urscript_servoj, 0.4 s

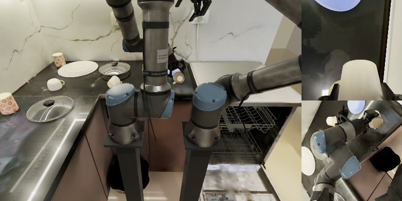R joints -43 -39 -112 -87 93 91, 251 -76 457, 33 42 -85, -59 -61 -53, 88. L joints -91 -100 -127 -41 62 -7, 440 -95 66, 1 -47 -89, 9 -88 46, 66. Camera -560 5 579, 82 7 -57, 7 -100 -3
servoj([-0.7467, -0.6822, -1.9556, -1.5174, 1.6174, 1.5820]) # right
rq_move(0) # right
servoj([-1.5913, -1.7474, -2.2228, -0.7241, 1.0878, -0.1175]) # left
rq_move(63) # left

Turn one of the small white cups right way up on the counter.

servoj([-1.5161, -1.8923, -2.0711, -1.0832, 0.9004, -0.6670]) # left
rq_move(178) # left
